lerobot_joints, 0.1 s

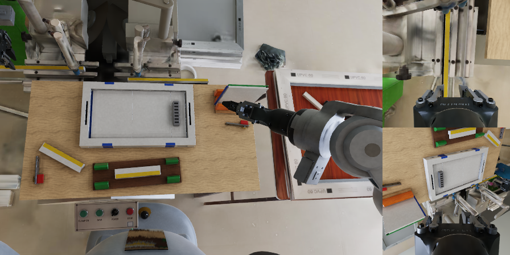R joints 132 34 -146 129 7 37 -31, 369 -182 465, 46 48 -75, -1 85 53, 40. L joints -49 -56 133 -57 -56 2 65, 577 420 184, -3 -2 -100, -99 -10 3, 32. Camera 142 9 1068, 27 -15 -95, 0 -99 16
{"right_j1.pos": 132.3, "right_j2.pos": 34.4, "right_j3.pos": -146.3, "right_j4.pos": 129.2, "right_j5.pos": 6.9, "right_j6.pos": 37.2, "right_j7.pos": -30.8, "right_grip.pos": 39, "left_j1.pos": -48.6, "left_j2.pos": -55.9, "left_j3.pos": 132.9, "left_j4.pos": -57.4, "left_j5.pos": -56.5, "left_j6.pos": 2.1, "left_j7.pos": 64.9, "left_grip.pos": 31}

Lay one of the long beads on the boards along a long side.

{"right_j1.pos": 132.3, "right_j2.pos": 34.4, "right_j3.pos": -146.3, "right_j4.pos": 129.2, "right_j5.pos": 6.9, "right_j6.pos": 37.2, "right_j7.pos": -30.8, "right_grip.pos": 40, "left_j1.pos": -47.8, "left_j2.pos": -56.2, "left_j3.pos": 132.6, "left_j4.pos": -56.5, "left_j5.pos": -56.1, "left_j6.pos": 1.4, "left_j7.pos": 64.1, "left_grip.pos": 31}
